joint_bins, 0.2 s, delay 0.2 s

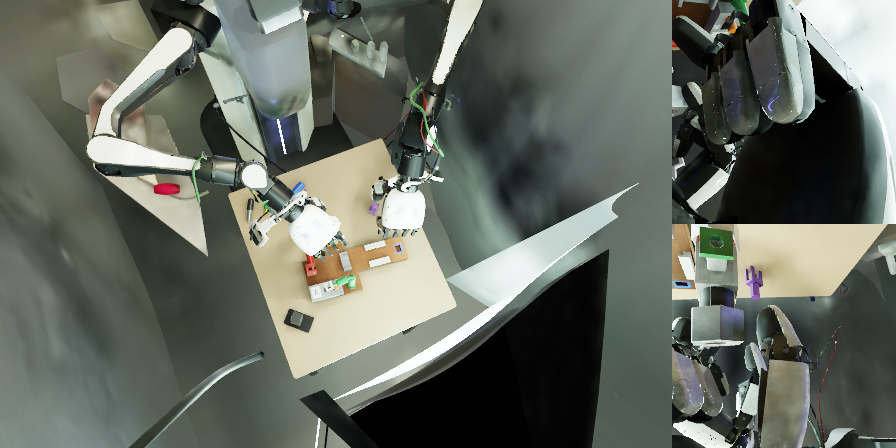R joints -11 -63 43 -72 -35 32, 407 -5 139, -20 80 -57, -97 -23 3, 52, tips 42 112 68, 46 35 75, 22 75 5, 35 74 -9, 46 75 -28. L joints 7 -53 54 21 31 19, 410 116 126, -38 -69 -62, 92 -28 -26, 33, tips 38 -104 73, 39 -44 75, 22 -73 14, 36 -74 -2, 51 -73 -16. Camera 766 -135 1452, -26 10 -96, 37 93 0

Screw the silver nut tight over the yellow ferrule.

133 125 140 189 145 50 158 128 128 128 128 128 128 128 128 128 128 128 128 128 128 128 128 128 128 128 128 128 107 128 128 128 128 128 128 128 128 128 128 128 128 128 128 128
